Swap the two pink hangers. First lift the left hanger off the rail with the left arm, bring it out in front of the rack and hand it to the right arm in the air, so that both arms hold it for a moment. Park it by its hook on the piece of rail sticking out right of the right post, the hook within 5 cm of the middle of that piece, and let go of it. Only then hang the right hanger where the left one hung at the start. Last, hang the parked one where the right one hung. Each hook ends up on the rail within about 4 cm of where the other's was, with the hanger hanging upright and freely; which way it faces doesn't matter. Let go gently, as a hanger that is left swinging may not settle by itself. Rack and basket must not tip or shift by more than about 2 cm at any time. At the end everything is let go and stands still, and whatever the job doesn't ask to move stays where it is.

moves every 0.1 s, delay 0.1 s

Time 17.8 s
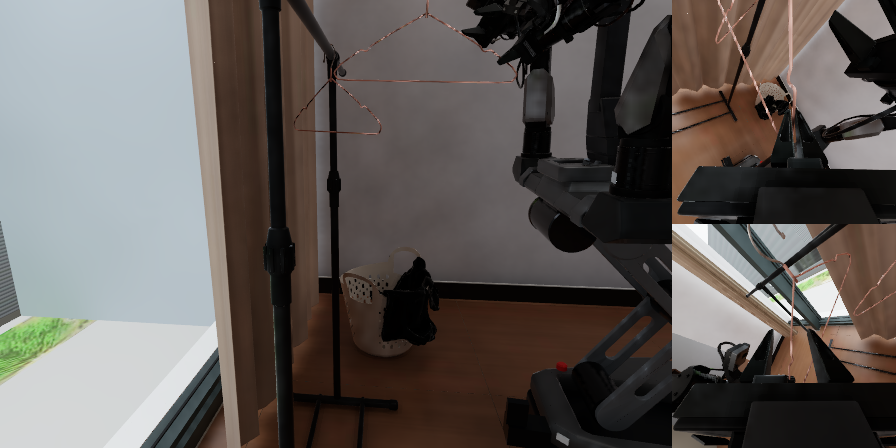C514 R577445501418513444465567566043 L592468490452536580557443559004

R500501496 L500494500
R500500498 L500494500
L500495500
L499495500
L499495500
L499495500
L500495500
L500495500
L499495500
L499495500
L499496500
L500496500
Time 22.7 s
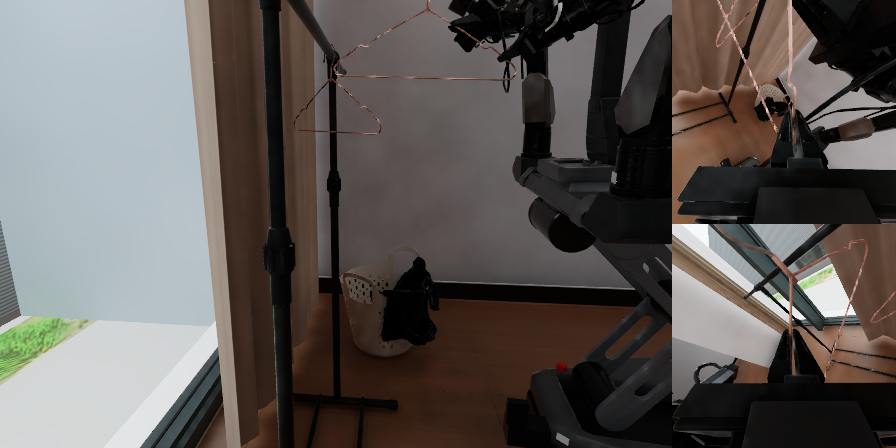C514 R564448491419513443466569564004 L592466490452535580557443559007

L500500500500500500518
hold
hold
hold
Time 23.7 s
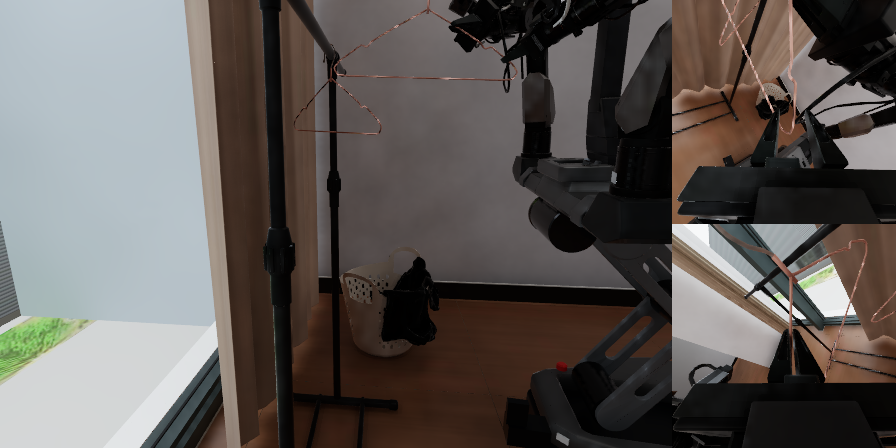C514 R565449492419514442466568564004 L596465484452537579557445561038

R504493521 L490494489498499504500
R507491531500499501497 L474505495493498506500
R506490531 L473507495493497504500
R507486532 L474510498493497502500
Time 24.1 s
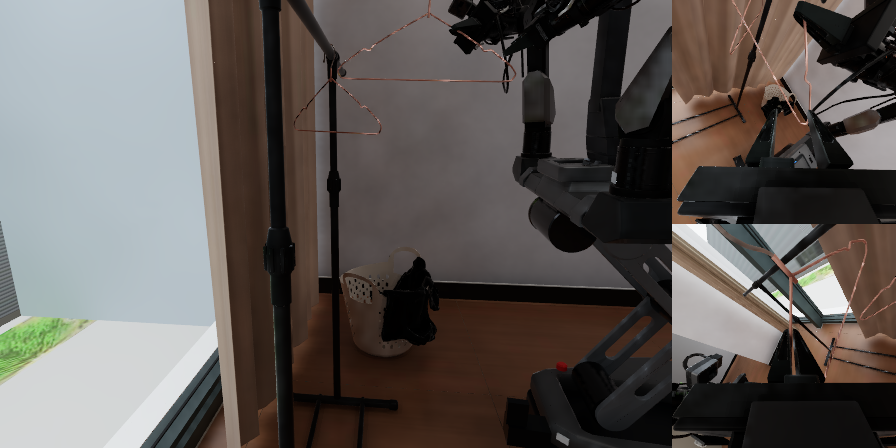C514 R567448500420514442465568564004 L591464481450537578561451562039

R508488534 L473510501493497503500
R509488540 L471512503492497504500
R506489529 L480510503494498502500
R506490530 L479510502494498502500
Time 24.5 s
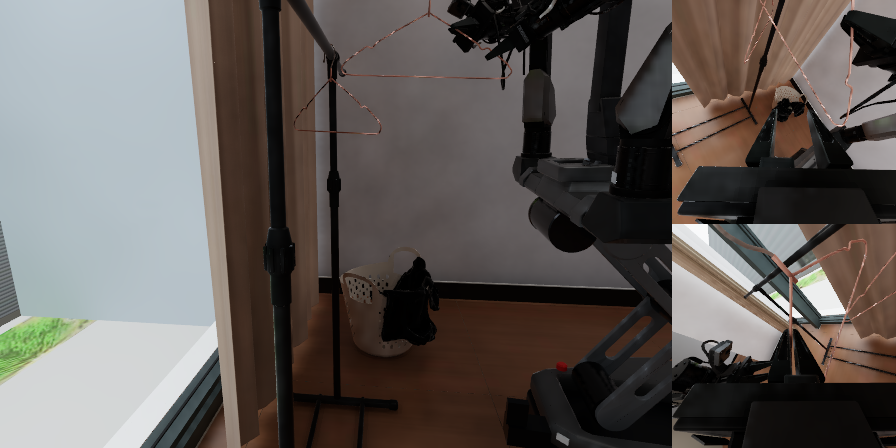C514 R569445512420514442465568564004 L582466481446541574562459567039

R507493534 L476510502493498503500
R508494542 L471511503492497503500
R506492529 L480509503494498502500
R505494529 L480510503494498502500
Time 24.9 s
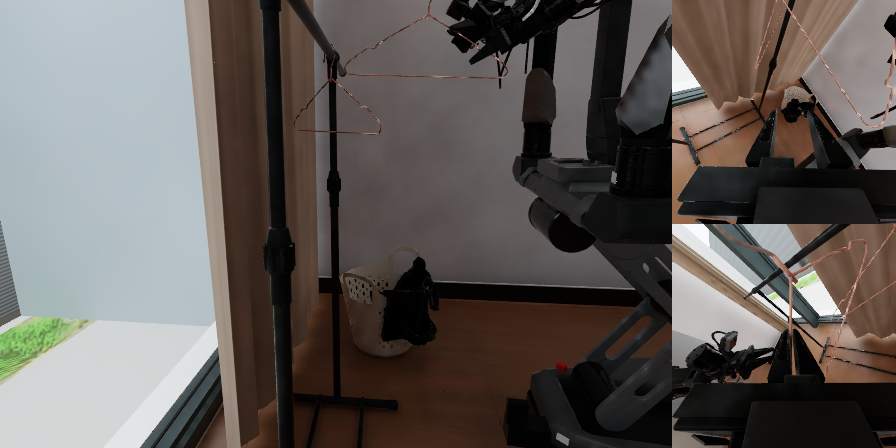C514 R571444524420514442465568564004 L574468482443544570562467571039

R505497534500501501497 L476511503493499503500
R505499543500503501497 L471512504492498504500
R504497530500503501497 L480511502495498502500
R503498529500503501497 L481512504494498502500
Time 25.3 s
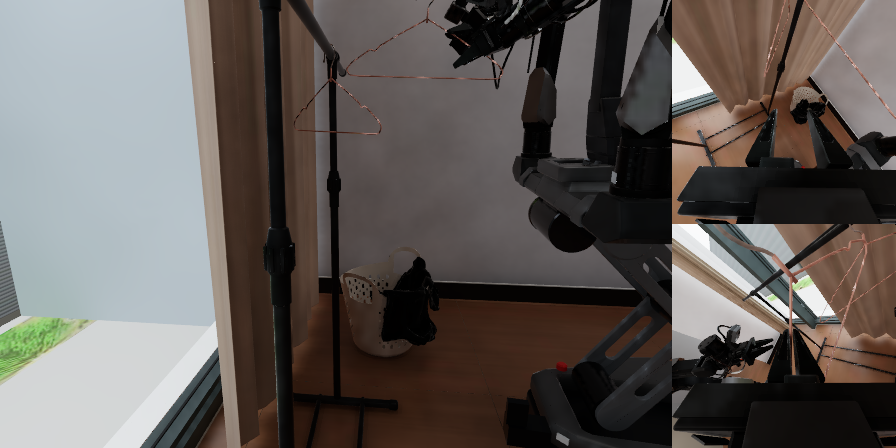C514 R573444534419514442466568564004 L567470483441546567563475573039

R503501533500503501497 L477512505492498503500
R503503542500505501497 L473513507491498504500
R503501529500503501497 L481512505494498502500
R498501529500504502497 L482513506493498502500
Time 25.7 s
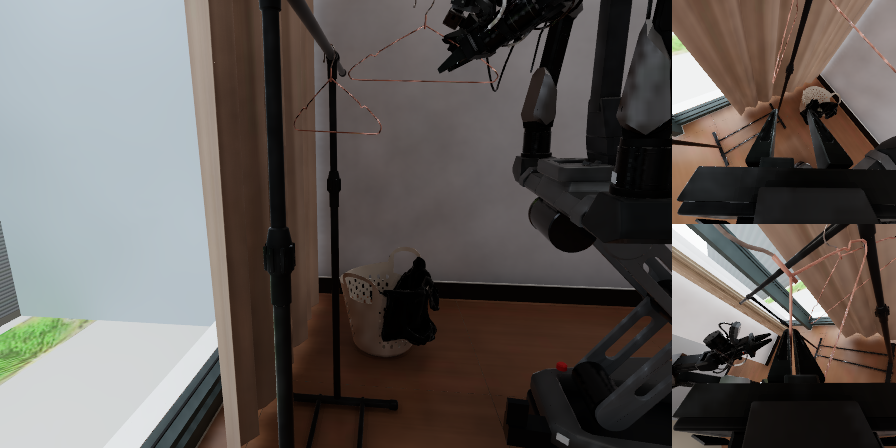C514 R573445546418514445468569565004 L560473485438548562564485576039

R494503532500504501497 L479513509491498504500
R492507540500505500497 L476514512490498505500
R494505528500504501497 L484513509493499503500
R487509525500505500497 L485514510493499503500
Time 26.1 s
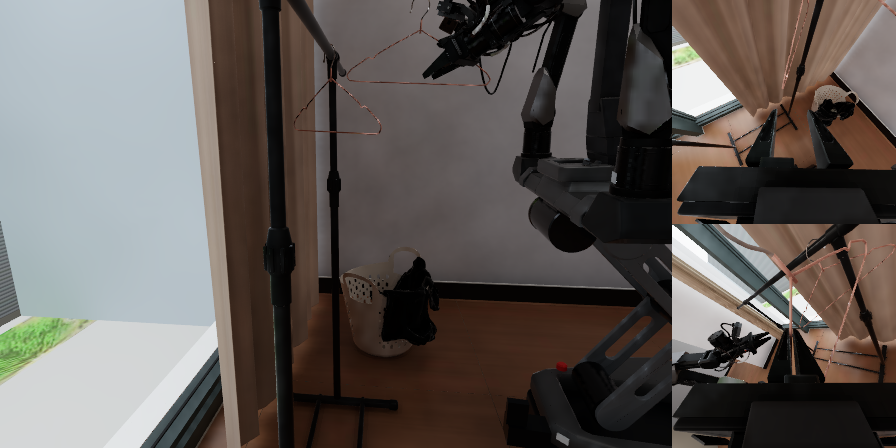C514 R571446559415512449470568567004 L552477488433550555562498578039

R481512526500505500497 L483514513491498505500
R476516532500506499497 L480516517490498505500
R483513521500504499497 L487514513493500502500
R480514517500504499497 L487514513492499503500
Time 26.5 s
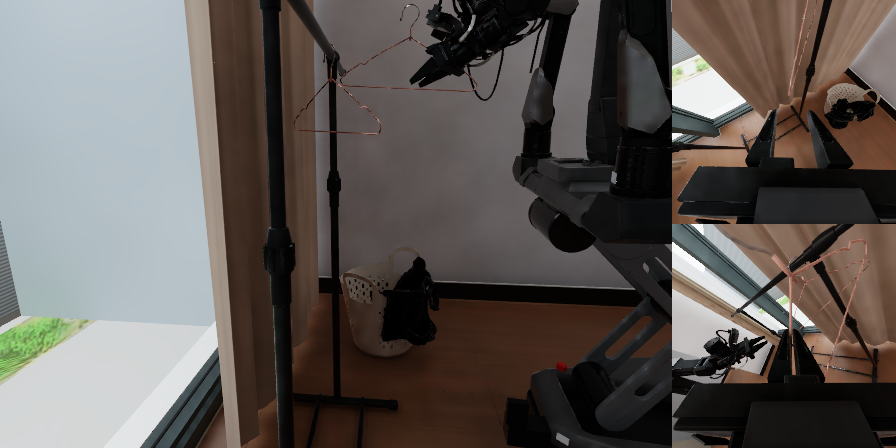C514 R566449566413512452472568567004 L546479492429550549560509579039

R474513517501505500497 L485514515490498505500
R468518521500506499497 L483516520490499505500
R476514514500504499497 L489515514493500503500
R475513514500505499497 L489514512493499503500
